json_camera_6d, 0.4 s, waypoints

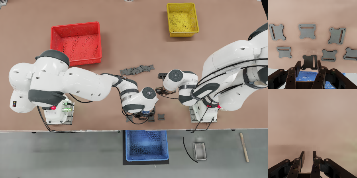R 220 36 1114, 1 30 95, 100 -2 0, 23. L 62 198 1057, -4 51 86, 100 -4 7, 45. Camera 1128, 0 -30 -95
{"right": {"position": [0.220, 0.036, 1.114], "rotation": [-0.020, -0.954, 0.301, 1.000, -0.022, -0.005], "gripper": 0.023}, "left": {"position": [0.062, 0.198, 1.057], "rotation": [-0.068, -0.859, 0.508, 0.997, -0.039, 0.068], "gripper": 0.045}}

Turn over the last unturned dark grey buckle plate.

{"right": {"position": [0.220, 0.036, 1.114], "rotation": [-0.020, -0.954, 0.301, 1.000, -0.022, -0.005], "gripper": 0.022}, "left": {"position": [0.049, 0.197, 1.052], "rotation": [-0.039, -0.625, 0.780, 0.999, -0.017, 0.037], "gripper": 0.026}}
